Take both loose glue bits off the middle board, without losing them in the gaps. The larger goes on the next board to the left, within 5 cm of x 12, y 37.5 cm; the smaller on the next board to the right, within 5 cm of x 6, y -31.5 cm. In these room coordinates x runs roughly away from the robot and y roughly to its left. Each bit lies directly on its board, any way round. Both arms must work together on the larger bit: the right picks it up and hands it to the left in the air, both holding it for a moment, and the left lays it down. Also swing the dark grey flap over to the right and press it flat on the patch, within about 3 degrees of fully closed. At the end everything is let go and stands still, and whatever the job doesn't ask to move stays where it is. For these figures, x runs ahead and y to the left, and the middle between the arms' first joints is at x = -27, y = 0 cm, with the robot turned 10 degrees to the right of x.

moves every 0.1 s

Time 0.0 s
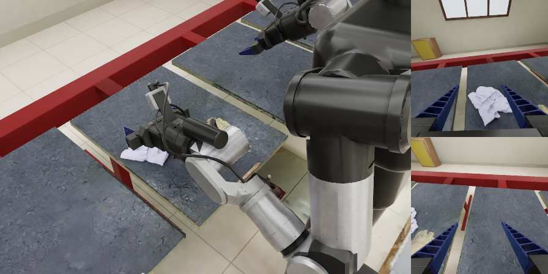C547 R535650490432558545555500583104e619645427 L460650405435526572575502566104e552643311

R498506487500494497500 L499503495495497494500
R496512475500488494500 L498506490491494488500
R496515470499485493500e520495520 L497501490491493488500e474504509
R497515470499485493500e522492526 L497502490491493488500e464501504
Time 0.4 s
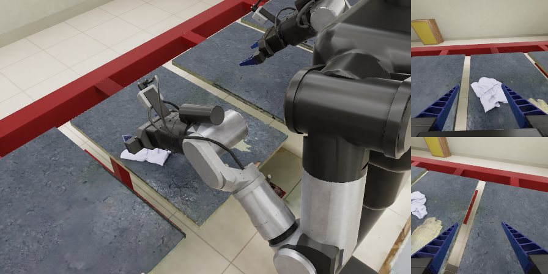C547 R533655481430564533540497592104e624644431 L459653400436546561568499573104e545645316

R498516472500486492500 L498502491490495488500
R496516470499486492500 L498502491490495488500
R495514470500485493500e505493519 L496502491491493488500
R496514471500485493500e505492521 L496503491491493488500e454491511
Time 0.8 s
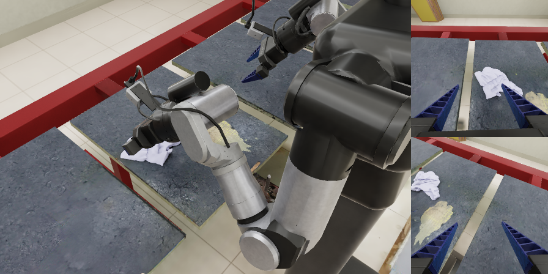C547 R531661468432571517519495598104e627642438 L459656396442567547561498579104e531645323

R496515471500485492500 L497504491490494487500e451487508
R496514470499485492500 L497505490489494488500
R496514470499485493500 L498504492490493487500
R496514472500486493500 L498504492490493487500e434458483
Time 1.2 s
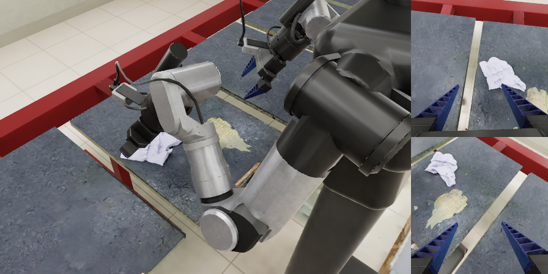C547 R530666457437578504500495600104e625641442 L458658392452582532553499585104e515640328

R496515471500486493500e491493517 L498506489492492488472
R496514470499485493500e490492519 L498511481491490488472e457458480
R498508484500491495500 L499507490496493493484e476474489
R498507486500493496500 L498504493497494495471
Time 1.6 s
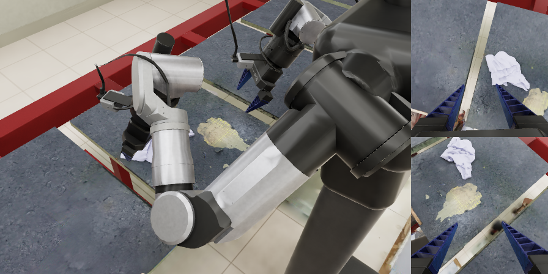C547 R528672446446584492480496598104e621638448 L458661387463591518541499591070e495623319

R498509482500491496500 L503507492496493492473
R498509481500491496500e491493513 L501506493497493492485e487484499
R499505490500495497500e496492515 L499503496498496496500
R499504493500496498500 L499502497498497497472
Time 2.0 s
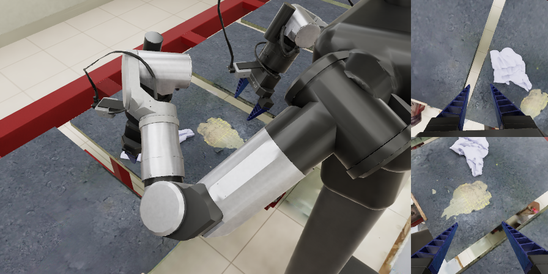C547 R528675440451586487471498596104e618636452 L459663384470595512534499594044e491618319

R498505491500495498500 L502503496498496496472e491487498
R498505490500495498500 L502503497498496496485e490483495
R499503492500496498500e495493510 L499502496498497498500
R500503493500497498500e496492513 L500502498499498498500
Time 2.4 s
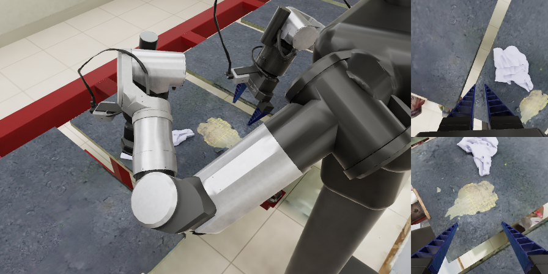C547 R527676437454587484465499594104e616635454 L459665383474596508529500596023e488614319

R499503496500497499500 L500502498499498498500e493487496
R499502495500497499500 L500502498499498498500e491483495
R500502496500498498500 L499502497499498498500
R500502495500497498500 L501502498499498498500
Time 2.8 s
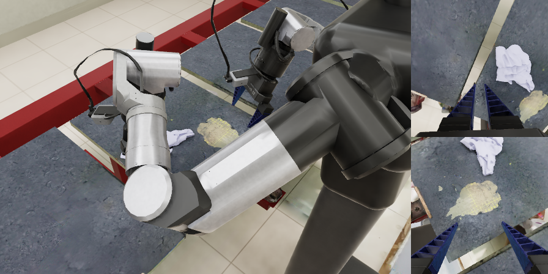C547 R527677435456588482462500593104e615634455 L459665382477597506527500596023e487611318

R499502497e499495507 Le495490498
R500501498e501495507 Le496491498
hold
hold
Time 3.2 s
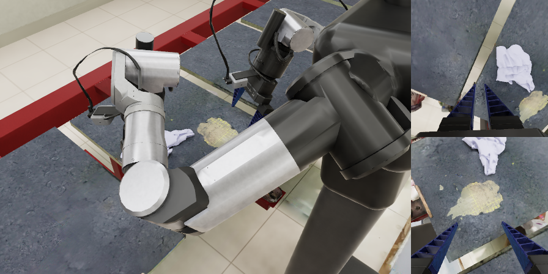C547 R527678434457589482460500592104e614633457 L459665382478597506525500597023e485608317

hold
hold
hold
R489501489499504503482
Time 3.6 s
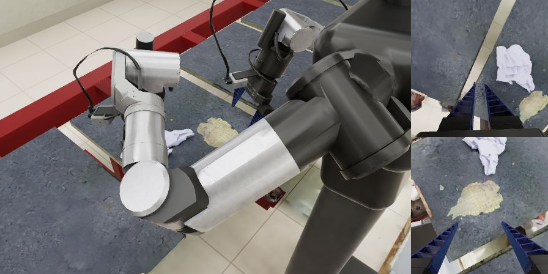C547 R526678434456588482462499592100e613633456 L460666382478597505525500597023e485608317

R479501478499508505482
R481502474498506504491
R481502474498506504482
R478504474499508504483
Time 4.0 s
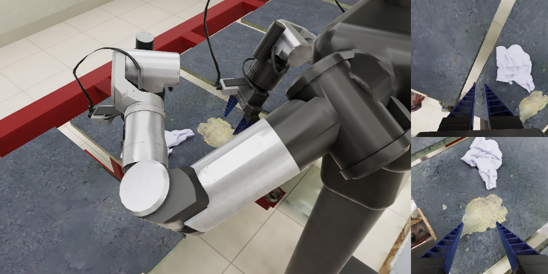C547 R517678424448584487473498596074e608637449 L460666382478597505526500597023e485608317

R481503474498507503491
R481503475498507503481e487504487
R478504475499508504482e485502487
R480503476500506504491
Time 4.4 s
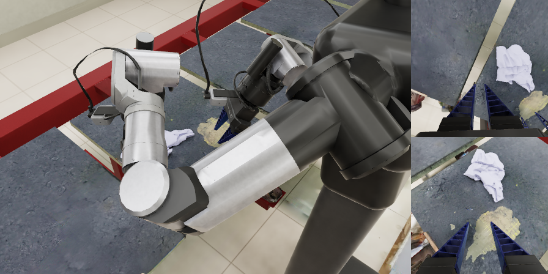C547 R509679416443581491483499599052e603639443 L460666382478597505526500597023e485608317

R484504479499505503485
R487505483499505503485
R490506486499504502493e491497500
R492505488499503501500e490494507
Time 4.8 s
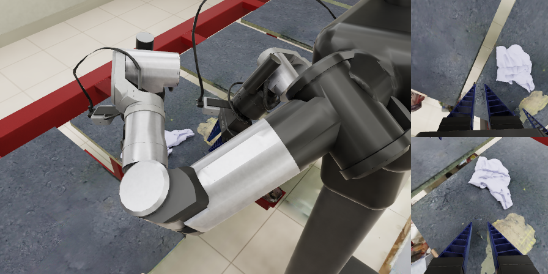C547 R502680407438578494492501600038e599640438 L460666382478597505526500597023e485608317

R492503494501502501500
R496505496
R499507498
R500507499e498495512
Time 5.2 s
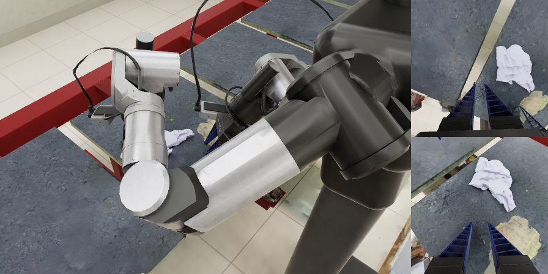C547 R500682406437578496493500600038e597639438 L460666382478597505526500597023e485608317

R501507499e496493514
R500506502
R500506500
R500506500
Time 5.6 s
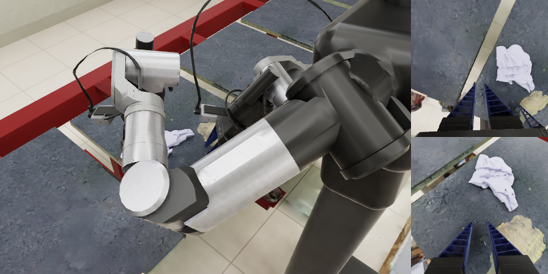C547 R500684406437578496493500600038e596637442 L460666382478597505526500597023e485608317

R500504500e498496507
R501502500e498496507
hold
hold
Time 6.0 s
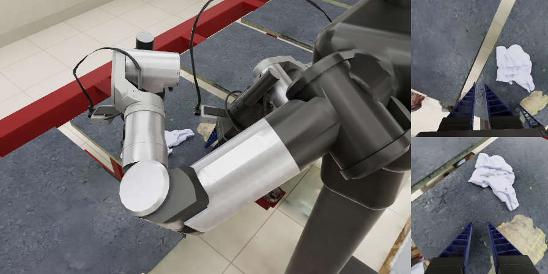C547 R500685406437578496493500600038e595636443 L460666382478597505525500597023e485608317

hold
R500502501
R500505501
R500507502
R501506502e499496507
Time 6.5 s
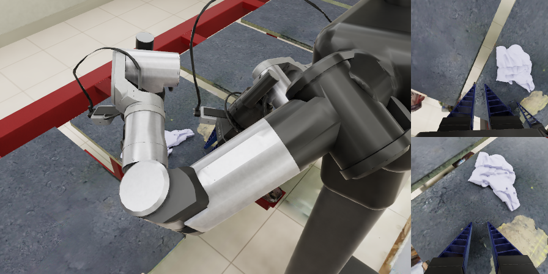C547 R500687406437578495493500600038e595636444 L460666382478597505525500597023e485608317

R501506501e498495509
R500504501
R500503500
hold
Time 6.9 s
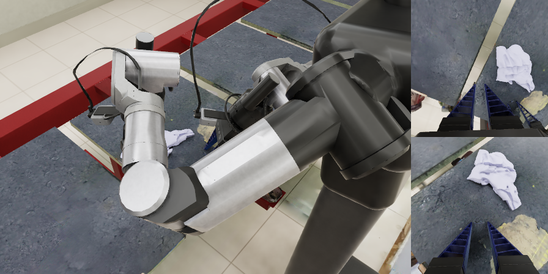C547 R500688406437578496493500600038e595635445 L460666382478597505525500597023e485608317

hold
hold
R500501500500500500479
R500501500500500500479
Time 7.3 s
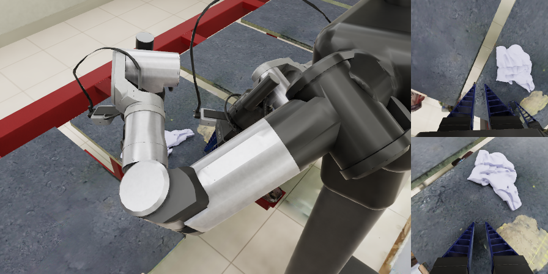C547 R500688406437578495493500600027e595635445 L460666382478597505525500597023e485608317

R501501501500500500489
R501501501500500500491
R501501501500500500492
R501501501500500500492
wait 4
R500498500501498502490 L504500503504504497500
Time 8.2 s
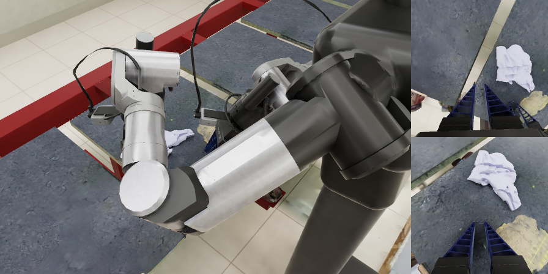C547 R500688407437577495492500600025e595635446 L460666382479598507527499596023e486608316

R500496500501496504490 L508501506509509494500
R500494499501494505490 L509501505510510493500e502490478
R498492498501494506490 L509501505509509493500e502489480
R497491497501495506490 L508502504509510493500
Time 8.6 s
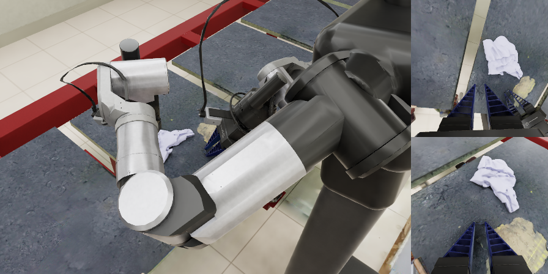C547 R501687407432573492485497599025e599635449 L464666386492597524540482590023e487606310

R498491497501495506490 L509502505510510493500
R498490497500494506490e506495511 L508501504510509493500
R498491497500494506490e506495511 L508501505509509493500
R497490498501494506490 L508502505509509493500
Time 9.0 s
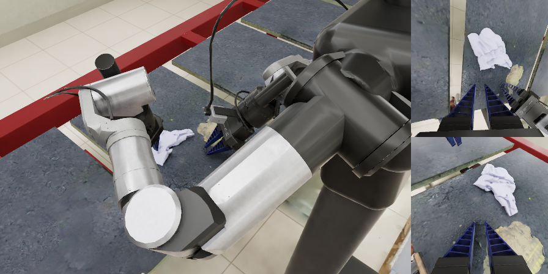C547 R501685407428569488479495598025e601633452 L468666388504593536550467580023e489607306

R497490498501494506490 L509502506510509493500
R497490498501495506490 L509502505510509493500
R497491498501495506490 L509501505510509492500
R497491497501494506490 L508501505509509492500
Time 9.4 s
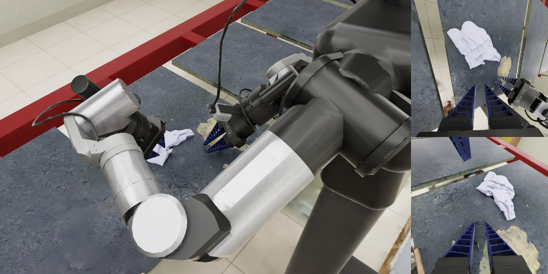C547 R500682407424564484472491596025e604632455 L472666391521585548557450565023e491610305

R497491498501494506490 L508502505509509493500
R496490498501494506490 L509501507510509493500
R496490499501494506490 L509501506510510493500
R495489499501495507490 L508500506510510493500
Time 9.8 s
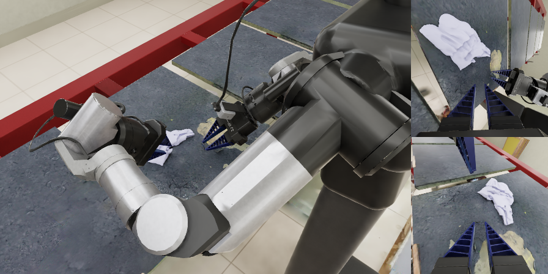C547 R499679407421557478465486592025e607630459 L477666394539573556559434545023e492614310

R496489498501495507490 L508500507509509492500
R497490498500494506490 L509501507509509492500
R496491499501494505490 L510501506510510493500
R495491500501495506490 L509501506509510493500
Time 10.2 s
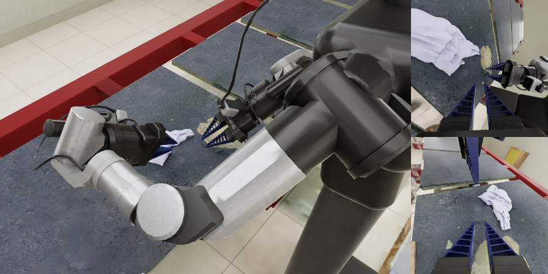C547 R498676407419551473459482589025e609628462 L481666396555560558557422526023e490617318

R495490499501494506490 L509501506509510492500
R496491500501494506490 L509501506510510492500
R495490499501495506490 L508502506509509492500e491493533
R496491500501495506490 L511502509507507494500e494493527
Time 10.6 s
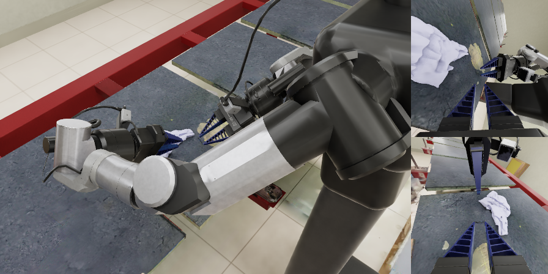C547 R498674408417546468454478586025e610626464 L485666399568546557551415507023e488616330

R496490499501494506490 L513505509504505496500
R497493500501497504490 L511504506503504497500
R497495499 L508504505
R498496498 L508504506
